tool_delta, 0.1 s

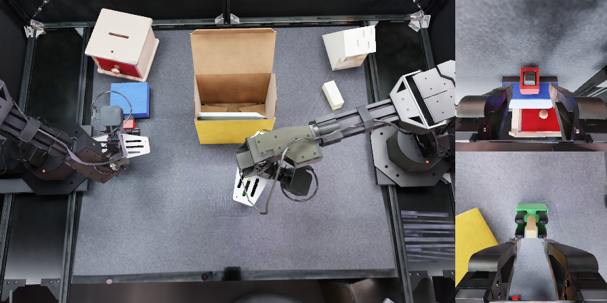R 45 835 185, 1 100 1, -34 1 -94, 28. L -286 966 347, -3 73 69, -100 0 -4, 49. Camera 1010, -1 96 29, 100 1 0

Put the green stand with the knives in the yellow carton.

R500500506500500500501 L500500500500500500501
